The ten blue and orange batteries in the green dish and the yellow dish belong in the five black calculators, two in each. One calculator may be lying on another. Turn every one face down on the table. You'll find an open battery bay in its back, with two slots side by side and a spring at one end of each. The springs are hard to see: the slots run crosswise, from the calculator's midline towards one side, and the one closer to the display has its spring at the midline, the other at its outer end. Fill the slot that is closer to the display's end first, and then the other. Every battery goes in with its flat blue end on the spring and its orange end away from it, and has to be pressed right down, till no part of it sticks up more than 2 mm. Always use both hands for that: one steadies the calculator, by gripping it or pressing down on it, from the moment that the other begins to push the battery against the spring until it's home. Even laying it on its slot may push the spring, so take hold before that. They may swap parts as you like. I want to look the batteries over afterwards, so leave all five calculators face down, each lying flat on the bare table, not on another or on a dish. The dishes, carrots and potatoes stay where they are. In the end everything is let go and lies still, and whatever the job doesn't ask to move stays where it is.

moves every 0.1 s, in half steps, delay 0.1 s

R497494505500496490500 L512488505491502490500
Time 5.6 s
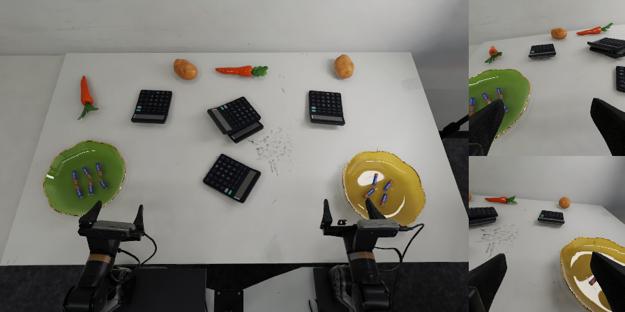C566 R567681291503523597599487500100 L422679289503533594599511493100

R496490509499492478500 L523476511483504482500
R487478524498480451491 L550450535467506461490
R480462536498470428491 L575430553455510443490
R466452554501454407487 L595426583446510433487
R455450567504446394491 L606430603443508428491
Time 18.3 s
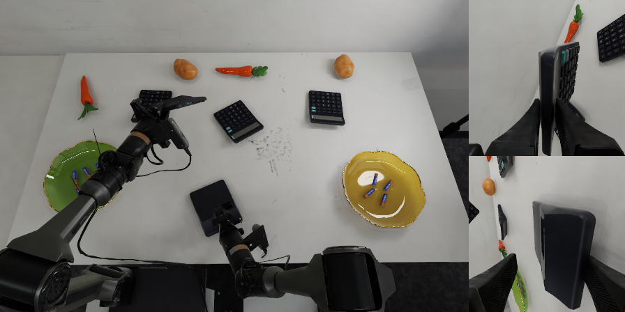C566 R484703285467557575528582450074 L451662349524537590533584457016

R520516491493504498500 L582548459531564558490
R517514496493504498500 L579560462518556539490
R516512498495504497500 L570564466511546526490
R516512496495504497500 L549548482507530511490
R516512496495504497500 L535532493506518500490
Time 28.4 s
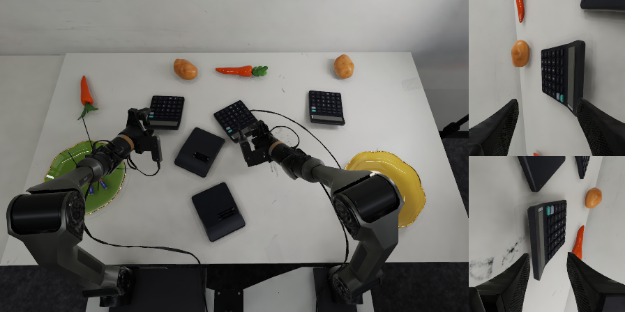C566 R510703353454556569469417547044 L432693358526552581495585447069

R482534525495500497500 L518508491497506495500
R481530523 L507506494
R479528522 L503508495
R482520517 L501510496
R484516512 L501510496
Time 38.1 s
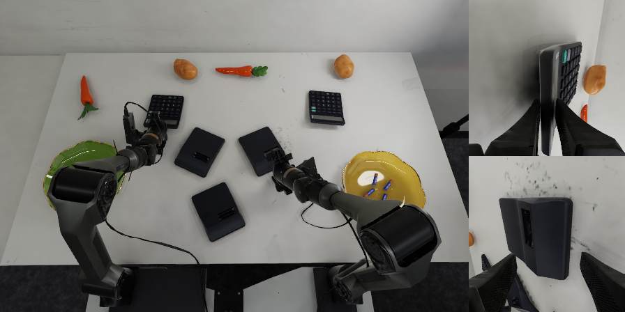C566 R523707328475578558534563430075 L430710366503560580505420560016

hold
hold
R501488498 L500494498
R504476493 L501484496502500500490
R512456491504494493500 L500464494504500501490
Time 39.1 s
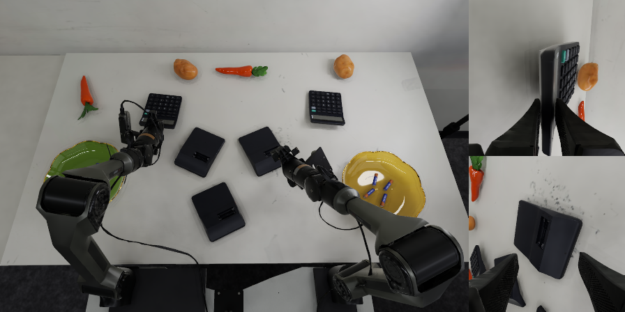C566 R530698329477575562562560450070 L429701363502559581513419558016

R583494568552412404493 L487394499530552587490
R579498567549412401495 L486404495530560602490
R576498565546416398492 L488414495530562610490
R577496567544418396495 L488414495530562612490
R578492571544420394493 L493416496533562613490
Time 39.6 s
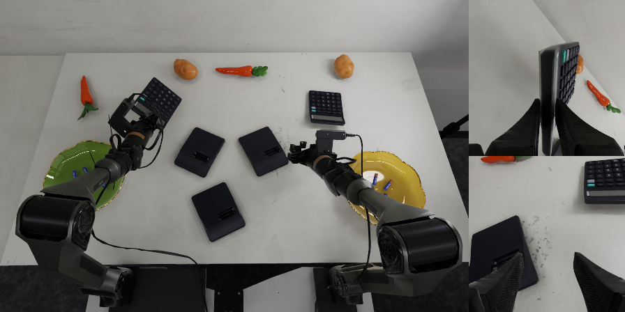C566 R547699339483567573598508515058 L426687362502550586574441532016

R578488573543422392495 L495418495533562613490
R576488574542424388492 L500424492531562614490
R576490572542426386495 L504430491531560614490
R573490568537432392494 L508436490531560614490
R567490563534438399500 L507440488531558614490
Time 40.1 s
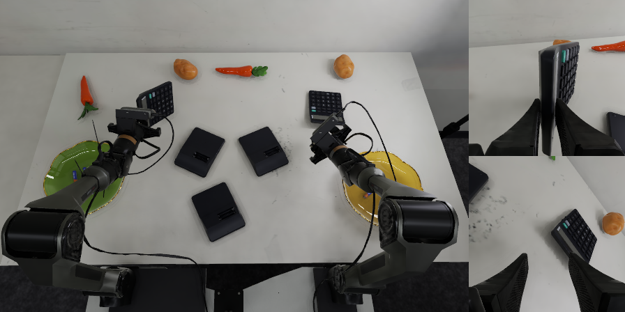C566 R564700351488558580555437554047 L426680359507544590598512487016

R552490551526454421500 L509448487531558614490
R539490540521466443500 L511452485529560614490
R523492525513482470500 L515462484528560613490
R513494517509492485500 L516468483528560611490
R505494513507498496500 L519482485526554597490
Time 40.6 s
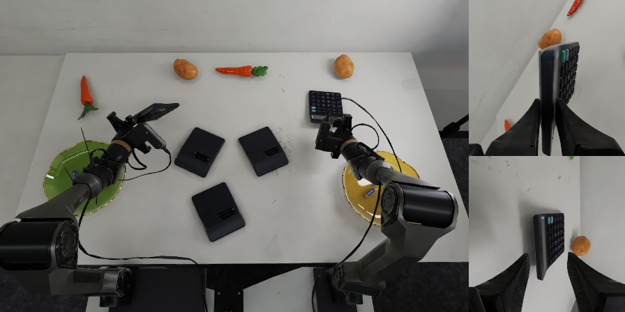C566 R574700358489553584505416554044 L428680353512542590547577457016

R505494513 L517492487523548583490
R505494511 L516500492521536559490
R505496511 L516506496516526539490
R506496509 L515506500513516519490
R506496507 L512498505512508505490
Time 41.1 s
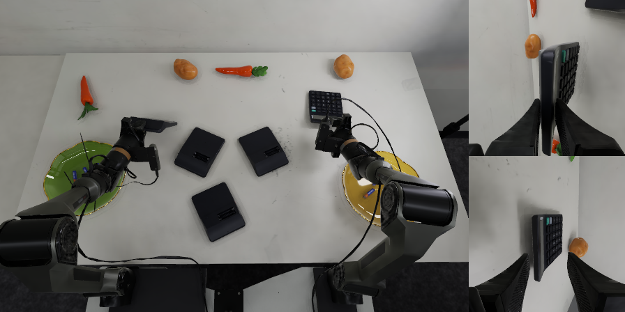C566 R574700359488552585503415552044 L429687349517544588493590457016

R503498503 L510486508512504499490
L508476508511502495490
L508472508511502495490
L508472506511502495490
L510472506511502495490
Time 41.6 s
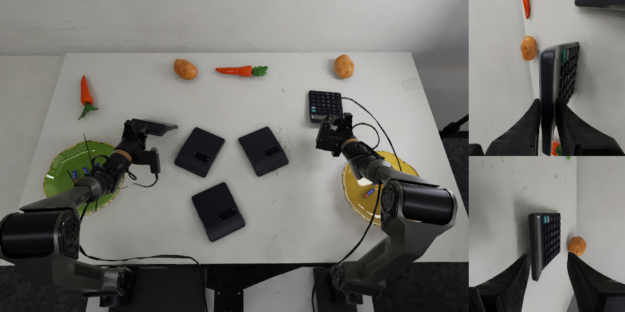C566 R574699359489551586504414551044 L429689349518544588490590457016

L510472506511502495490
L510476506509502496490
L505482503505500497490
L502486501
L500490502
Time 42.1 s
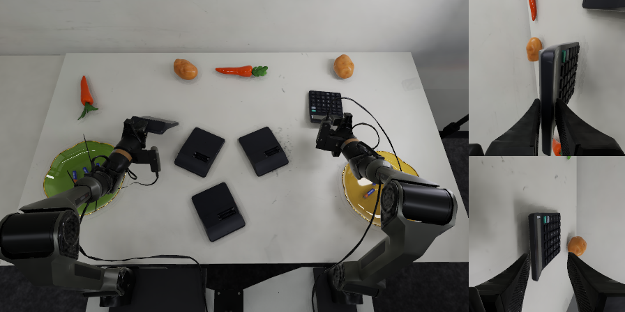C566 R574699359489551586504414551044 L430687350519540590491592461016

L500494502
hold
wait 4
R501504504498500500500 L500506502
R502510508496500499500 L499512502
R504520516490498500500 L497522505498498500490
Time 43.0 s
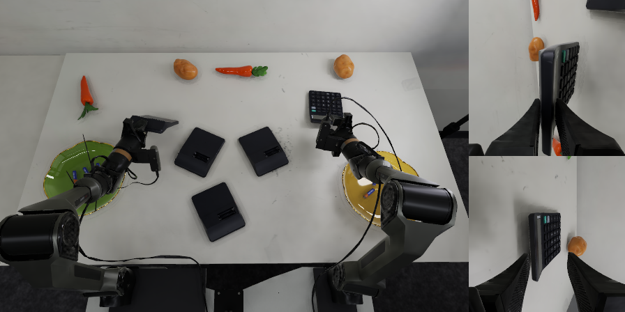C566 R575699360489551586504414551044 L430686350519539590492592461016

R505532521486498501500 L498534507
R506540525484498502500 L497530505498498500504
R511542526485500500500 L499518504499498502500
R511538528490502500500 L500504498495500503520
R512534530492502500500 L501498496493502504520
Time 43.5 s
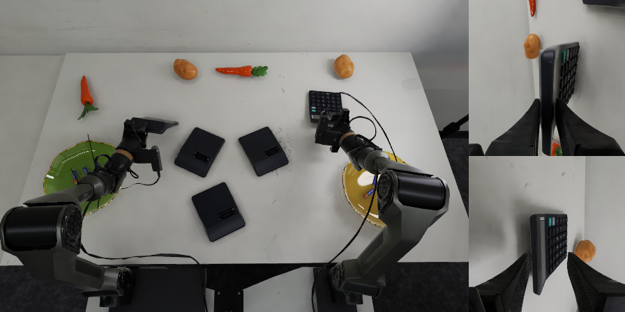C566 R575705365487555582504417556044 L429690351517540590494591460019

R509532529 L499508486489502505530
R507530529 L497522478484502504519
R505524521 L496542474479502505522
R504518516 L492558469471500507513
R502512501498500499478 L492574467465500509514
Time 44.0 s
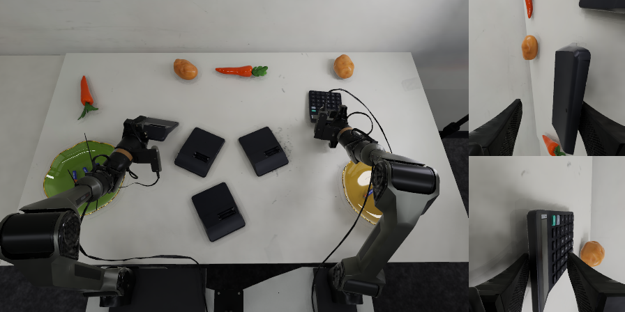C566 R576710372487557581505418558044 L429690349517545588493589455061

R500508492498500499478 L489582466459500510508
R500506490498500499467 L492586467457500511507
R500502490498500499477 L492588469455500511500
R500498494498500500486 L490578461457502511500
R499498494498500500486 L488564452459502510500
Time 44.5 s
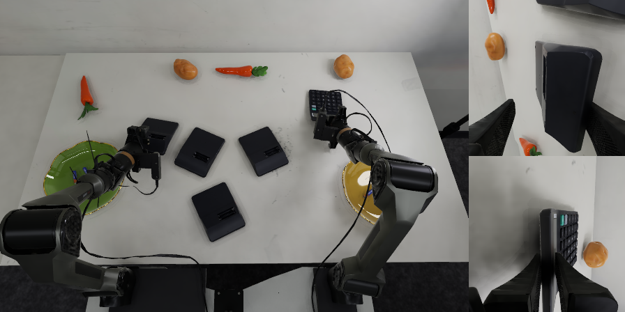C566 R576712371488558581504419558015 L428701344514564575490576436075

R499498494498500500486 L487548450465502509500
R500498494 L484534454473500509500
R500498494 L484518471484500508500
R500498494 L483514482491498506500
R501500496 L483516488494498508500
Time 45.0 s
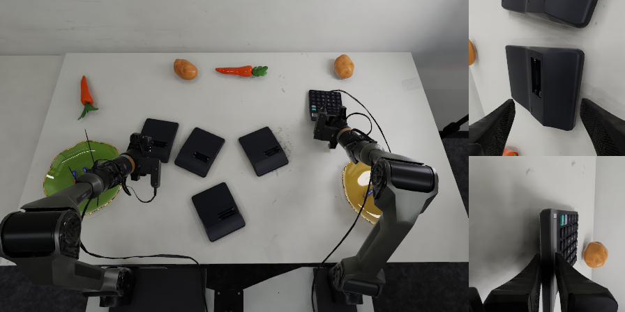C566 R576712371487558581504419559015 L428706337515576563487565425075

L483516490494498508500
L485516489494498508500
L483516490494498508500
L487514491495498505500
L492512494
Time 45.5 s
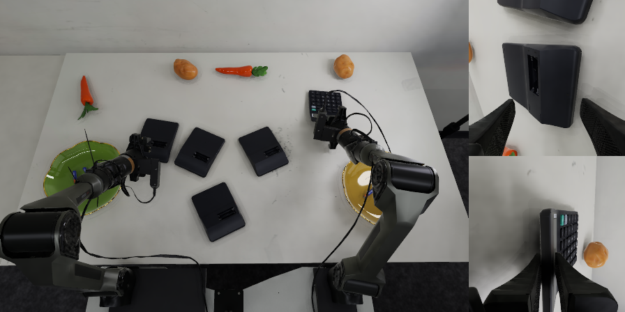C566 R576711371487558580504419559015 L427707337513577563486564424075

L496510493
L497508495
L499508494
L499508496
L501506496
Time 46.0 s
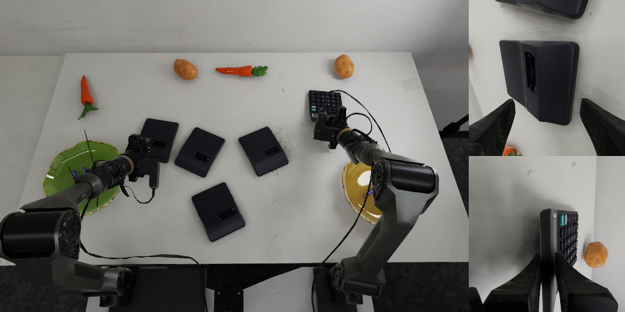C566 R576711371487558580504419559015 L426707336511577562486563424075

hold
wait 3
R501492498502500500490 L500496500
R501482498 L500490498500502498500
R500460494506500500490 L496470491501498498500
R500440494511502501490 L492450485505496497500
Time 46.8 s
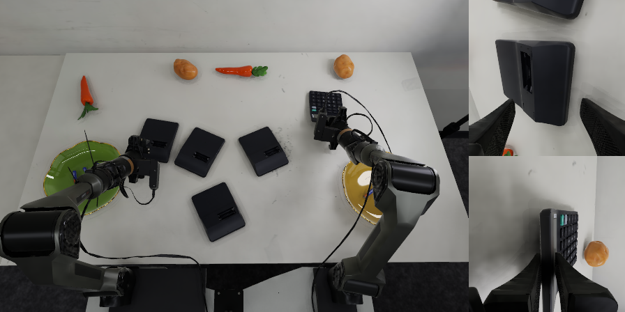C566 R577711370488559580505420560015 L426708335512578561487562423075

R495410495516508515490 L482422478513482493500
R489386499521512528490 L472410470516470490500
R481376497522526554490 L446390456534438479500
R473378492520536573490 L420378446548410469500
R468388487518544597490 L400384437554392462493
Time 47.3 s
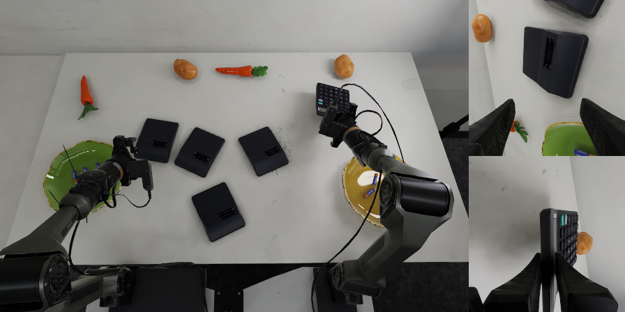C566 R576697366489553584526420554015 L421691330503569572506572431075

R461396485515548610490 L393398434559386454493
R459408484513548618490 L403456442531394459493
R466430494513532583490 L436488460511428470500
R467434494513530583490 L443528461484430469500
R467438490511534592490 L446554464464424455500
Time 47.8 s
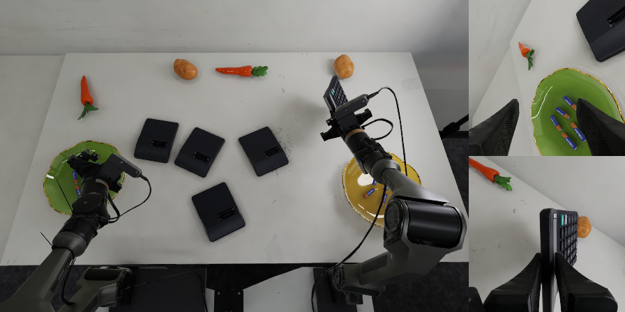C566 R571684361490543590585457531015 L402679320464557574560575472065

R463436483510540613490 L441576461451414444500
R463442483508542622490 L448588457447412427493
R465448482506542622490 L454588458452412417493
R467456482502542623490 L467568467466422416494
R468462481502542621490 L475552473480430419500
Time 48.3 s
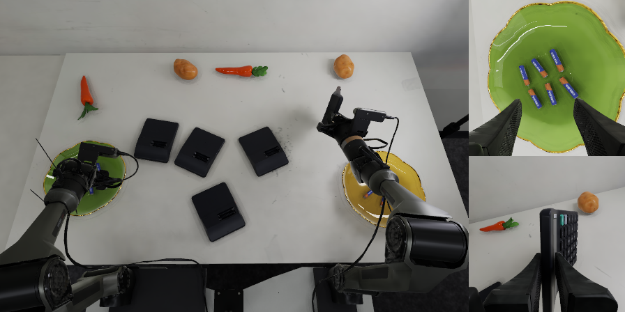C566 R565678356491539592596529497015 L387696312466591524594534502058

R471474483499542620490 L483530484493448438500
R473484484497542620490 L488514495499464455500
R476498487496538606490 L495502503502482477500
R477506491497532594490 L496496507504494491500
R481512499502522565490 L496494509
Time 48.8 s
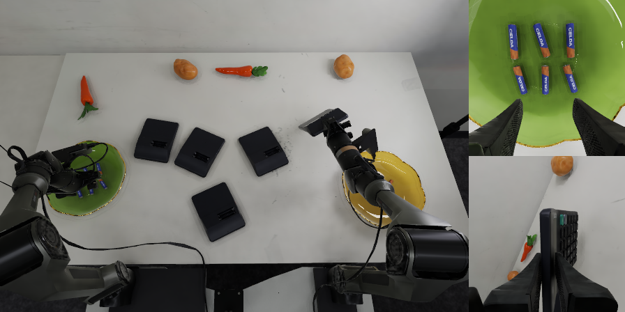C566 R562680350492542591540584465015 L383703308496599511594500533057

R484516504505514546490 L494492510
R488514509508506525490 L496492507
R491506513509502512490 L496494507
R491492515511498503490 L496494507
R489484515513498501490 L495494505
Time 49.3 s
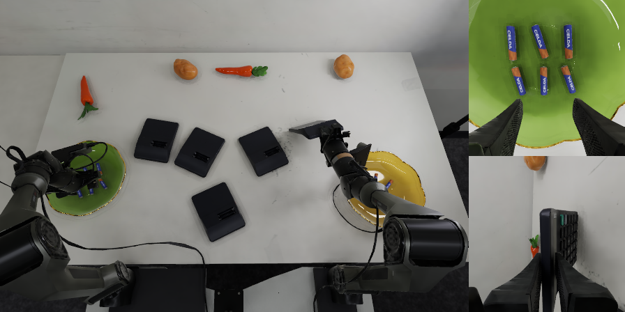C566 R562686349491543590513590458015 L383703308497599511595499533057

R489480515512498499490 L497496503
R491482513512498499490
R491482513512496497490
R491482513512496497490
R493484512510496498490
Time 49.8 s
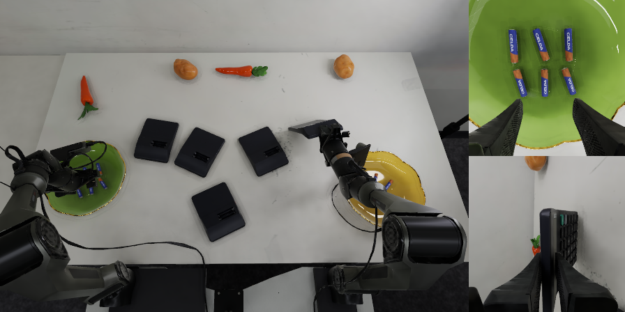C566 R561685349491541591513591460015 L383702309496599512595500532057

R496488509506498499490
R500492506
R499492504
R499494504
R499496502
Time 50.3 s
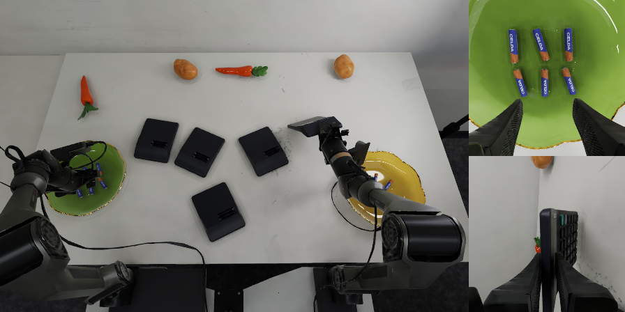C566 R560684350490539592514592463015 L383702309496599512595500532057

hold
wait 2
R502506500
R500512500502500501490
R500522500
R502530500
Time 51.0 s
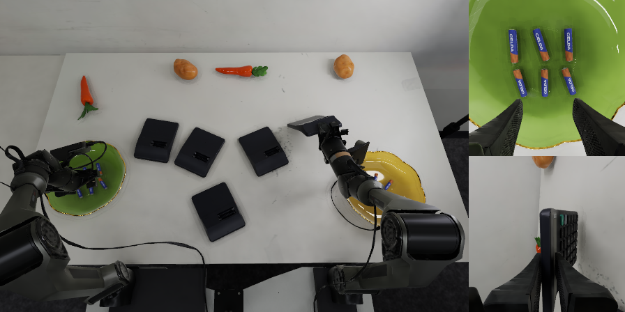C566 R560684351490537592514592464015 L383702309496599512595500533057

R501526496500502500507
R501518496496502499500
R502506493491502498523
R502502491487500497523
R504512484482500494530
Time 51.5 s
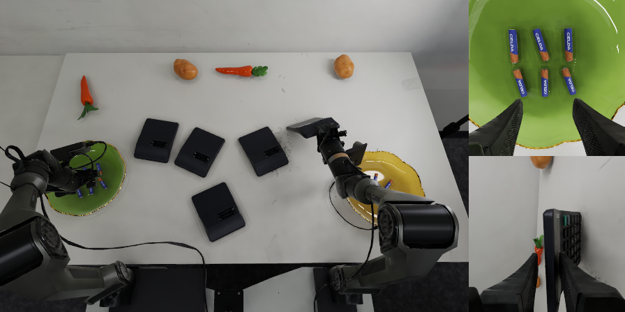C566 R560687351491538592514592464031 L383702309496599512595500532057

R506522476480500495518
R507540469476500494521
R506552467473500492512
R508566467467500490512
R510574465462498487507
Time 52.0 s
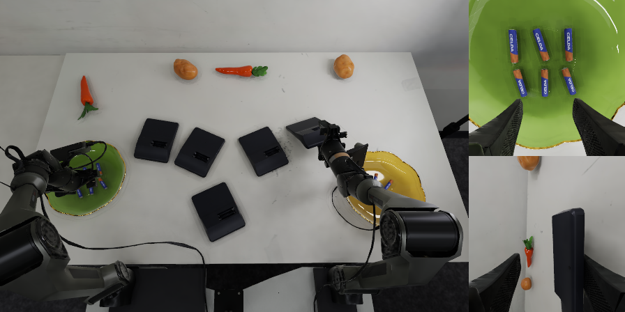C566 R561690349493547588516587454067 L383702309496599512595500532057

R508582465457500486506
R508584467457500486500
R512574458457500486500
R516562449460500487500
R515544447467500490500
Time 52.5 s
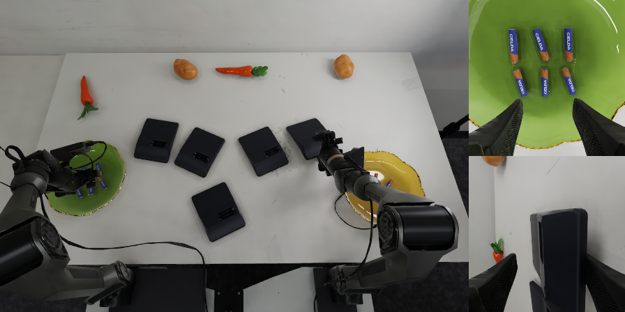C566 R563703344498568573524571434075 L383702309496599512595500532057

R515530451473500492500
R510516465483500496500
R508514473487500499500
R504516476489502499500
R505514478489502499500
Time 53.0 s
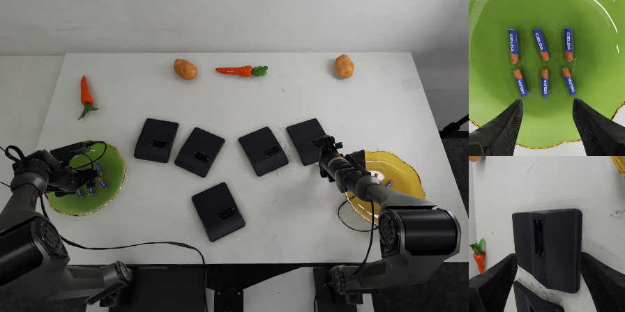C566 R564705340499573568526566429075 L383702309496599512595500532057

R507514478489502499500
R507516478490502500500
R504514483492500500500
R503510487
R504508491
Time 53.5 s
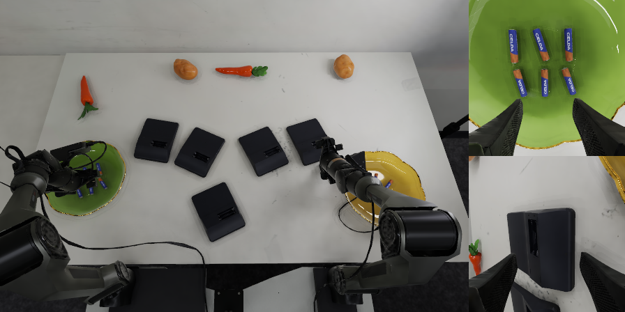C566 R564706338499575566526564427075 L383702309496599512595500532057

R503504495
hold
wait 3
R501488498509500502500 L500506500500500500491
R500474494516500504500 L498512500498498500491
R491450496527492501500 L496526501498498500478
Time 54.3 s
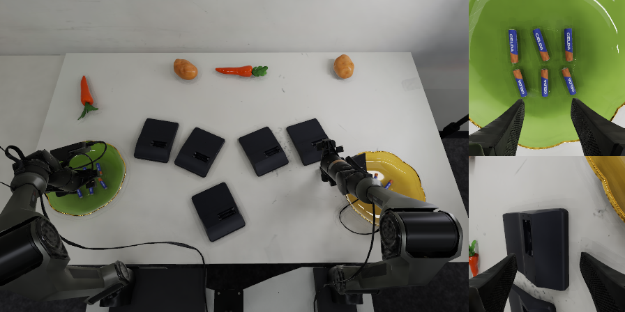C566 R565706337500576565525563427075 L383702309496599512595500532051

R476430504538486495500 L496540499498496499482
R443424520538468478500 L496552499498498499483
R414428534533456461500 L497558495498498499491
R378442549522442449505 L499556494
R360452560517436444505 L501552496
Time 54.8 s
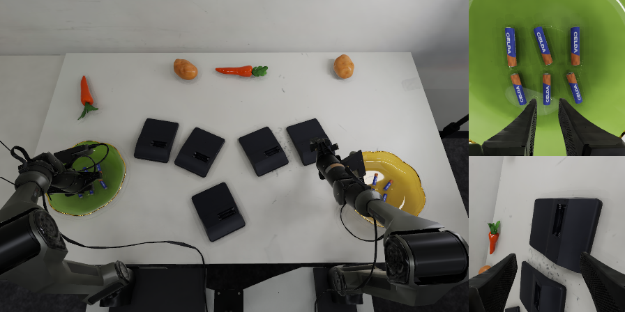C566 R555695337494563578545571446076 L382709309497599511594499534023

R345466566512430448505 L501540496
R340484561506430451500 L503530495
R335498558505428455500 L503520495
R333502556506428459500 L502516493
R335510556509430463505 L504514493498500500491
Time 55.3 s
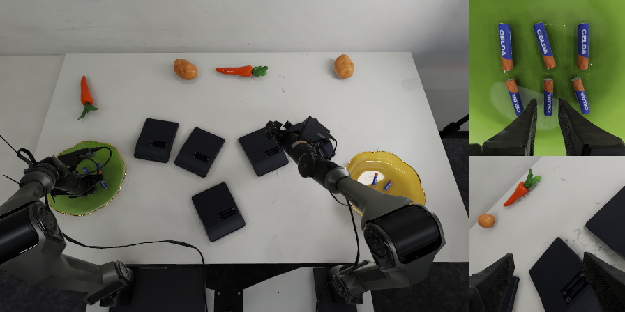C566 R524689350477561576584553484081 L381713310497599512594499534023

R335516556511430462505 L504514493498500500491
R334524554515430463500 L504514493498500499481
R334532552518432465500 L502510493498500499485
R334540552521432470500 L501508496498500500492
R335546550524432473500 L501508498498500500492
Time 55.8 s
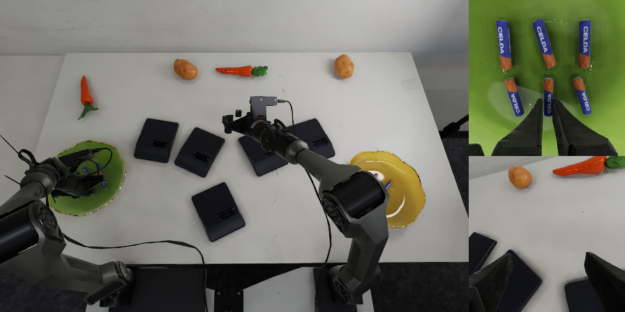C566 R492694361458563565591530530086 L382714309496599512594499534009

R335544550531432482506 L501506498498500500492
R337540547536432489506 L501506496
R347528540545434499505 L501506496
R360516533548440509500 L501506496
R394504522540454513500 L501506496
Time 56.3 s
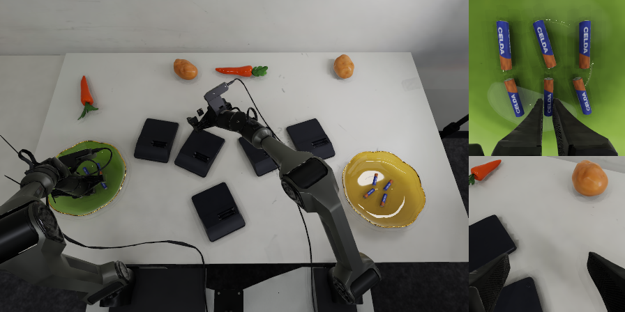C566 R462703372436554554568509572093 L382714309496599512594499534009

R421496514532466513500 L501506496
R453494503518480508500 L501506496
R470494497510490506500 L501506496
R482496494503496503500 L501506496
R486498493 L501506496
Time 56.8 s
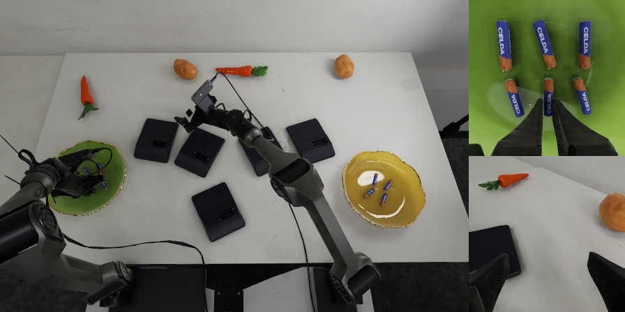C566 R451704375424542550555498584093 L381714309496599512594500534009

R488500495 L503506495
R488500495 L501506496
R488500495 L503506495
R491500496 L503506495
R495500497 L503506495
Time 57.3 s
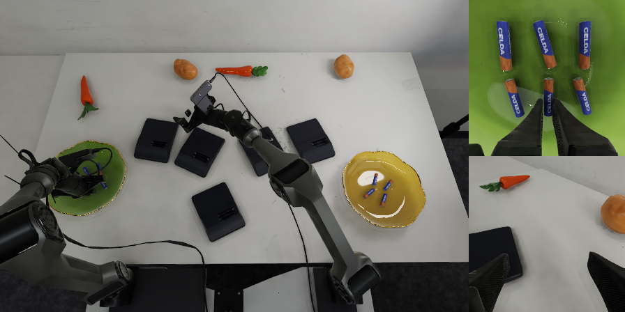C566 R450704375424541550554499584093 L381714309496599512594500534009

L501506498
L501506496
L503506495
R498508500 L503496495
R494514501 L503486495
R488528501 L506464500498506500492
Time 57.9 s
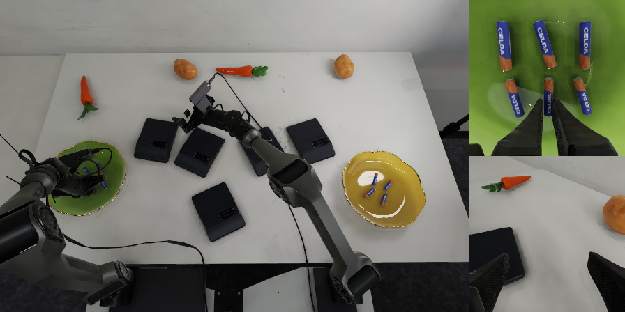C566 R449704375424541550554499584093 L381714309496599512594500534009

R482538502500498500500 L512442505499514502492
R484538502 L526422529498542509491
R490534500 L535414549500568515492
R498528499 L554422569497600521491
R500522498 L567432578494620526491
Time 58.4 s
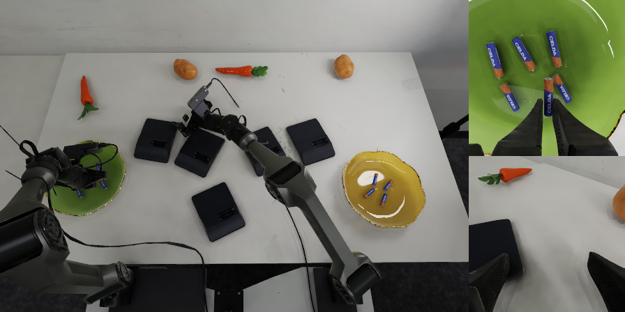C566 R447712375423541549553499585093 L387705314495599511599504511009

R501514498 L577442586491630531491
R502514500 L582450589489634532491
R504514499 L584462588484634533492
R504514499 L586468588482634535491
R504514499 L588478587479634538491
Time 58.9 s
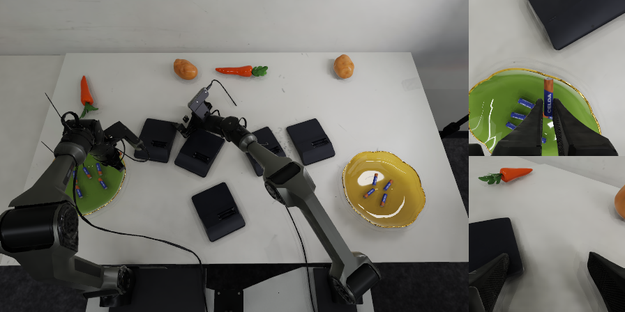C566 R447713375422539549553499585093 L406698330487598512567518428009

R504514499 L590486589477632539491
R504514499 L584500580476618537491
R503514497 L579508569478602534491
R503514497 L561514545482572527491
R504512499 L548516527488550519491
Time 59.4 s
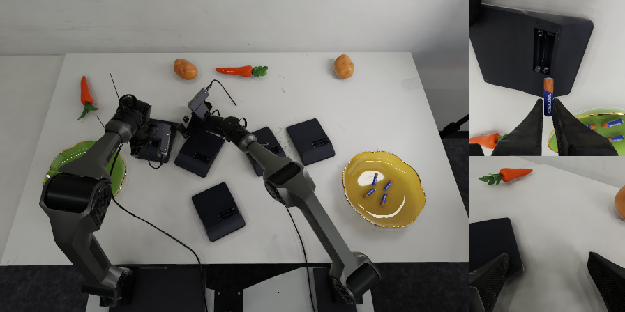C566 R447713375422539549553500585093 L425702344475596513487510401009

R503512497 L530508511494526510491
R501510498 L517500504497512505491
R501510498 L510488506
R501508498 L506484507
R500508498 L504482507
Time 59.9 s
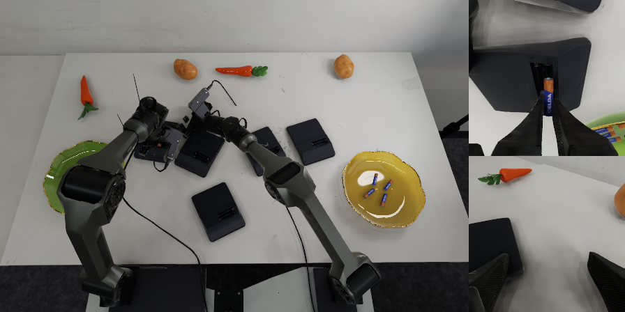C566 R447713375422539549554500584093 L430707344472595512472504404009

R500508498 L502482508
R500506498 L502482508
R500506498 L501484504
R500506498 L500488500
R500506498 L500492498
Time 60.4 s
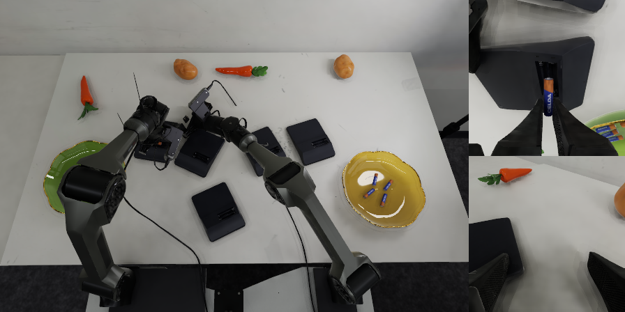C566 R447713375422539549554500584093 L430705345471595513471504404009

R500506498 L498494500
R500504498 L500494500
R500504498 L500496502
R500504498
R500504500
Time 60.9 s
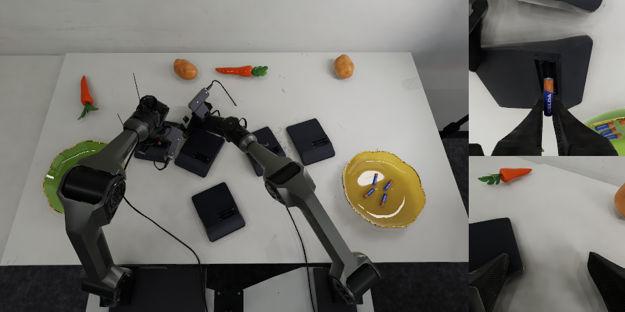C566 R447713375422539549554500584093 L430705345471595513471504404009

R500504498
R500504498
R500504500 L501504498
R500504500 L503506497
R500504498 L507512496500502502491
R500504500 L509520494
